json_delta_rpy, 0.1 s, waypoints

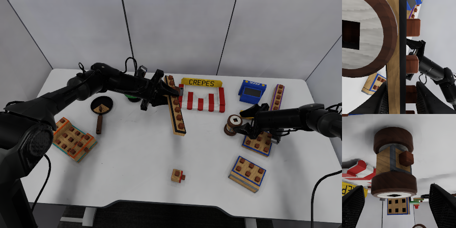R 419 -224 82, 32 64 -70, -89 46 1, 67. L 420 16 199, 10 -90 -43, 26 -39 88, 27. Camera 20 -8 695, 56 4 -83, 7 -100 0

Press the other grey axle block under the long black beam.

{"right": {"position": {"x": 7.9, "y": 11.0, "z": -11.1}, "rotation": {"roll": -0.5, "pitch": -1.2, "yaw": 0.0}, "grip": 0.69}, "left": {"position": {"x": 0.1, "y": 0.1, "z": -0.1}, "rotation": {"roll": 0.0, "pitch": 0.1, "yaw": 0.1}, "grip": 0.00}}
